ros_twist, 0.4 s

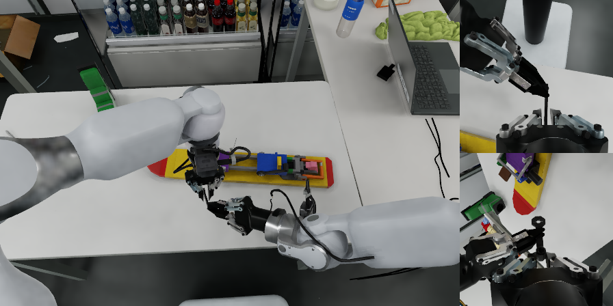R 409 79 157, 38 83 -41, -67 -6 -74, 14. L 441 93 126, -22 4 -97, -18 98 8, 14. Camera 168 37 896, 47 -1 -88, -3 -100 0

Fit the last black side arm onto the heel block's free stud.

right_twist: {linear: {x: -0.001, y: 0.000, z: -0.001}, angular: {x: 0.00, y: 0.01, z: 0.00}}
right_gripper: {position: 0.000}
left_twist: {linear: {x: 0.014, y: -0.003, z: 0.066}, angular: {x: 0.00, y: 0.00, z: 0.00}}
left_gripper: {position: 0.015}
